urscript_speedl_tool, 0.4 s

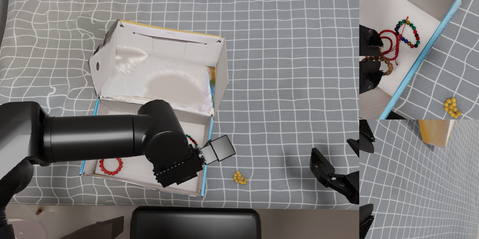R 354 668 77, -18 59 79, 97 -2 24, 82. L -27 758 22, 0 100 4, 40 4 -91, 8. Camera 856, -5 98 20, 100 5 0

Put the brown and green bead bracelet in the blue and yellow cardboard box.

speedl(in_tool([0.000, 0.000, 0.000, 0.00, 0.00, 0.00]), a=5) # right
rq_move(0) # right
speedl(in_tool([0.000, 0.001, -0.002, 0.00, 0.00, 0.00]), a=5) # left
rq_move(255) # left
